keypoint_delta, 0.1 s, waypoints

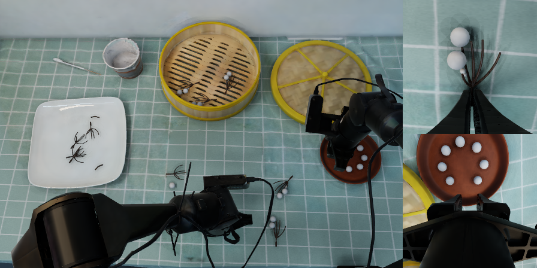R 280 802 289, 0 100 1, -26 1 -97, 23. L 9 838 122, -1 100 0, 100 1 4, 2. Camera 855, -3 92 38, 100 3 0

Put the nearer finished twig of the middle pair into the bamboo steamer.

R499500499499500497502500505 L500468513497500498506501499
